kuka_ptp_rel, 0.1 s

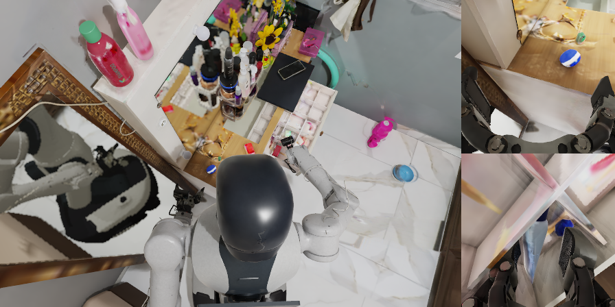R joints -52 -49 34 -73 -51 17 63, 426 -352 60, 20 -23 -95, 27 -92 28, 49. L joints 139 -82 -90 -114 87 -6 19, 253 239 224, 96 -15 -25, -15 -99 0, 121. Camera 29 34 1449, 30 0 -95, -3 -100 -1

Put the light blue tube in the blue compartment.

R: GRIP(49.1)
